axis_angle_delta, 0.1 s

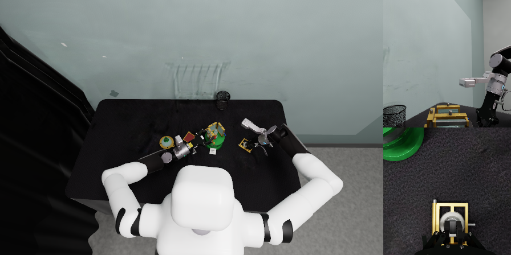R 508 -277 23, 25 35 -90, 81 -58 0, 10. L 494 -39 149, 54 -82 18, -83 -55 -1, 54. Camera -100 23 1249, 50 3 -87, 5 -100 0

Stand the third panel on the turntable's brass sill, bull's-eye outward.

right position: 0.0 0.0 0.0; rotation: -0.37 0.87 -0.32 0.1; gripper: 0.0
left position: 0.0 0.0 -0.2; rotation: -0.18 0.57 0.80 0.6; gripper: 1.3
